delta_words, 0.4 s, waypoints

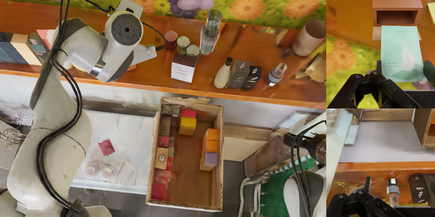R 427 816 231, 5 87 49, -99 -1 13, 88. L -163 767 581, -24 79 57, -92 -1 -39, 65. Camera 1350, 0 93 37, 100 0 0

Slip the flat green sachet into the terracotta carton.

L right 1 down 18 away 1 tipaway 0 close 40
